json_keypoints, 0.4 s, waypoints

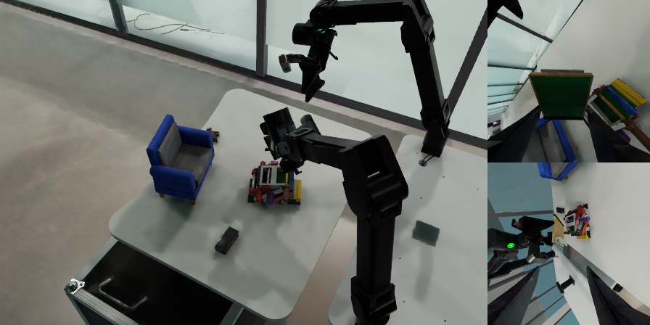R 363 -164 237, -10 80 -59, 1 -59 -81, 74. L 372 -13 168, 35 -61 -71, -69 33 -64, 70. Camera 58 757 1024, 32 -58 -75, -88 -48 0
{"right": {"points": [374.9, -260.0, 307.0, 362.3, -136.0, 274.5, 363.5, -191.4, 198.6]}, "left": {"points": [329.7, 60.7, 253.1, 340.8, 2.0, 139.7, 403.5, -28.1, 197.3]}}

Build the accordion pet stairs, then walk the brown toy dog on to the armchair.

{"right": {"points": [368.6, -256.8, 298.7, 347.5, -139.5, 249.7, 390.0, -195.3, 187.5]}, "left": {"points": [372.9, 71.5, 265.1, 376.8, 44.7, 145.6, 405.4, 8.8, 165.0]}}
